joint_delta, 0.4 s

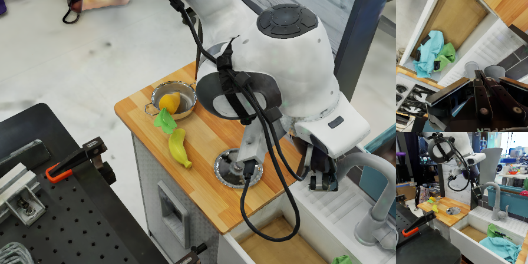R joints 33 56 -37 -111 57 166 7, 626 -126 144, 23 -26 -94, 75 66 0, 0. Camera 193 -365 853, 35 50 -79, 82 -57 0

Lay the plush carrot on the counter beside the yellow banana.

R498496504496500502496499
